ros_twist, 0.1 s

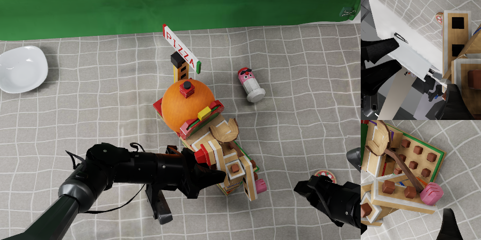R 248 -212 150, 42 39 -82, -45 -69 -56, 44. L 306 -40 142, 0 -92 -38, 78 24 -58, 31. Camera 94 41 929, 38 -3 -92, -7 -100 0

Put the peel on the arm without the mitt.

right_twist: {linear: {x: -0.003, y: -0.025, z: 0.014}, angular: {x: -0.36, y: -0.40, z: 0.41}}
right_gripper: {position: 0.044}
left_twist: {linear: {x: -0.005, y: 0.008, z: -0.003}, angular: {x: -0.17, y: 0.41, z: 0.28}}
left_gripper: {position: 0.018}
